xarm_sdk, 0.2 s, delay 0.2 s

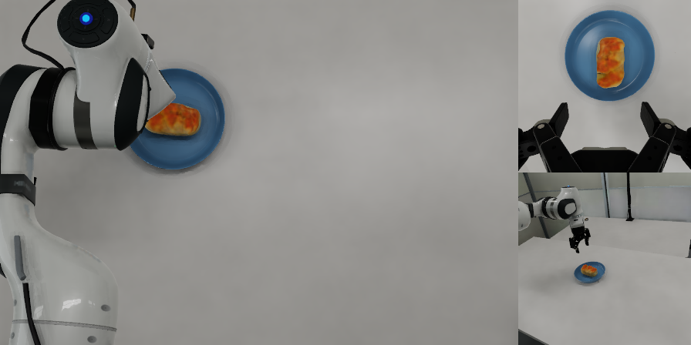R 694 36 176, 0 -1 -100, -100 4 0, 88. Camera 464 -177 1195, 11 1 -99, 8 -100 0
arm.set_servo_cartesian([694.5, 36.4, 175.6, -179.7, -0.5, -92.1])
arm.set_gripper_position(850)

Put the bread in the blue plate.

arm.set_servo_cartesian([692.3, 37.4, 175.4, -179.9, -0.3, -91.9])
